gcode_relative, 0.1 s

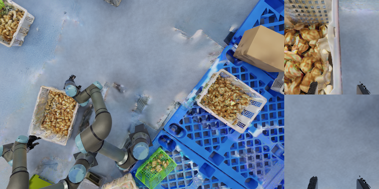R 683 143 220, 34 29 -90, -56 83 5, 48. L 281 608 221, -24 -34 -91, -76 65 -4, 48. Camera 549 -442 1749, -13 3 -99, -34 -94 1

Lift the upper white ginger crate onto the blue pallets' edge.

T1 G91 G1 X-12.0 Y12.0 Z-0.5 A0.0 B-0.3 C2.1 S48.6
T2 G91 G1 X0.0 Y0.0 Z0.0 A0.0 B0.0 C0.0 S47.9
